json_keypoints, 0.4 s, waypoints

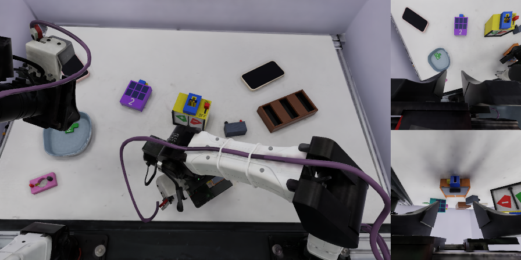R 204 -67 60, 18 -28 -94, 85 52 1, 95. L 264 265 236, 62 -18 -77, -31 -95 -3, 42. Camera -2 8 698, 44 -3 -90, 0 -100 3
{"right": {"points": [182.4, -32.8, 173.5, 154.9, -96.4, 60.0, 252.6, -36.7, 60.6]}, "left": {"points": [190.0, 286.8, 328.1, 254.4, 235.9, 235.2, 274.0, 295.0, 237.3]}}

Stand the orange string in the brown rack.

{"right": {"points": [186.3, -35.3, 148.6, 159.7, -96.8, 33.7, 257.5, -37.0, 36.2]}, "left": {"points": [190.1, 286.8, 328.2, 254.7, 235.9, 235.4, 274.2, 294.8, 237.4]}}
